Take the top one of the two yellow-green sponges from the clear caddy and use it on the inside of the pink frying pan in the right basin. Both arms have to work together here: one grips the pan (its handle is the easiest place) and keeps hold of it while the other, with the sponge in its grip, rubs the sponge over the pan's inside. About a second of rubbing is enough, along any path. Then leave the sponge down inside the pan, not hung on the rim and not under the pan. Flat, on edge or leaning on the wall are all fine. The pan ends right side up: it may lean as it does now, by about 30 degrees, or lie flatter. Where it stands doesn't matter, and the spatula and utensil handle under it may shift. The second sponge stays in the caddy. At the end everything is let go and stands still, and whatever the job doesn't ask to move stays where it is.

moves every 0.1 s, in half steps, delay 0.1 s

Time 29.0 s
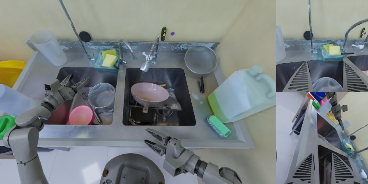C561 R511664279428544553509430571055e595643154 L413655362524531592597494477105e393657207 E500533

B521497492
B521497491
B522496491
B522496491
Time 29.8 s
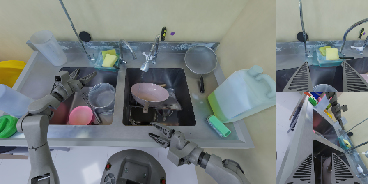C561 R517664288429544556512430570055e596643160 L422655374527531591596494474105e397657220 E500533

B522497491
B522497491
B521496491
B521496492
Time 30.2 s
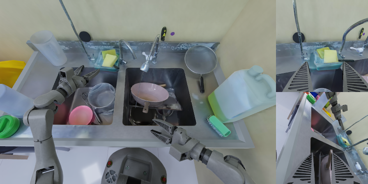C561 R521664293430544557513430570055e597643163 L427655381528531591596494472105e399657227 E500533

B521496492
B522497491
B522497491
B522497491
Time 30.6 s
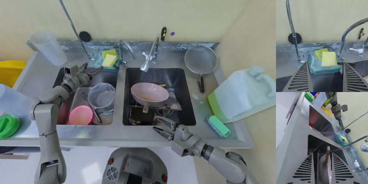C561 R524664297431544558514430570055e598643166 L431655386530531590595494470105e401657233 E500533

B522497491
B522497491
B522497491
B522497491
